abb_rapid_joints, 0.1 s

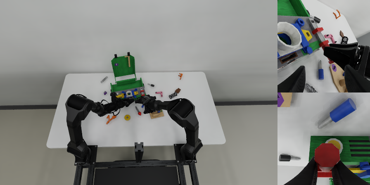R joints 43 116 -55 -94 20 -61, 368 -60 56, 64 13 -76, -20 98 0, 18. L joints -23 116 -36 39 -58 -60, 332 40 92, 49 -79 -37, -37 -57 73, 49. Camera -126 -9 991, 50 -1 -87, -2 -100 1
T_ROB_R: MoveAbsJ [43.4,115.6,-55.3,-94.2,20.3,-60.9], vmax, fine, tool0;
T_ROB_R: g_MoveTo 17.7;
T_ROB_L: MoveAbsJ [-23.2,116.2,-35.7,38.8,-57.5,-59.8], vmax, fine, tool0;
T_ROB_L: g_MoveTo 48.7;

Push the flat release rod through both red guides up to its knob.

T_ROB_R: MoveAbsJ [43.4,115.6,-55.4,-94.1,20.3,-61.0], vmax, fine, tool0;
T_ROB_R: g_MoveTo 30.6;
T_ROB_L: g_MoveTo 49.4;
